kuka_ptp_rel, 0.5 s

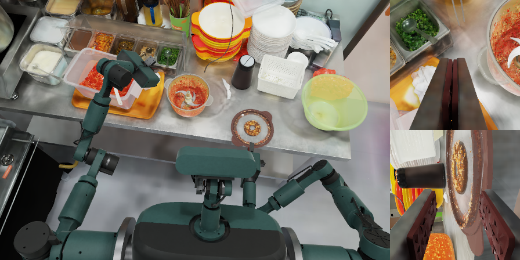R joints -9 83 135 96 -30 -120 41, 420 -181 27, 97 -9 -21, -21 3 -98, 28. L joints -21 95 -67 -61 -31 86 17, 661 219 180, 53 -41 -74, -71 -70 -12, 0. Camera -4 42 1100, 41 1 -91, 6 -100 2

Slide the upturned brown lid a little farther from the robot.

R: PTP_REL {A1 0.90, A2 -0.49, A3 0.93, A4 -0.92, A5 0.40, A6 2.10, A7 0.07}
R: GRIP(27.6)
